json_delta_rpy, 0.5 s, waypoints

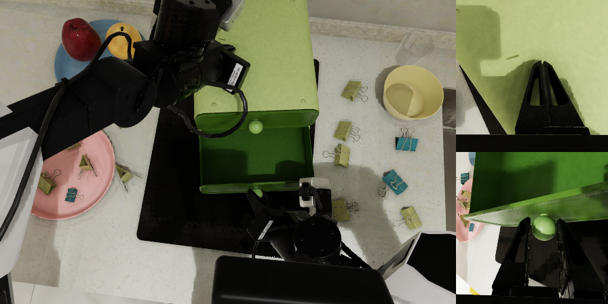R 283 0 114, 68 53 -51, 10 -75 -65, 22. L 486 64 232, 65 -36 -67, -48 -88 1, 0. Camera 170 40 760, 28 2 -96, 9 -100 0

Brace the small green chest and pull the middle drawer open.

{"right": {"position": {"x": -57.3, "y": -7.3, "z": 0.5}, "rotation": {"roll": -0.8, "pitch": 3.3, "yaw": 3.0}, "grip": 0.00}, "left": {"position": {"x": -2.8, "y": 1.8, "z": -11.9}, "rotation": {"roll": 1.1, "pitch": 1.5, "yaw": 0.0}}}
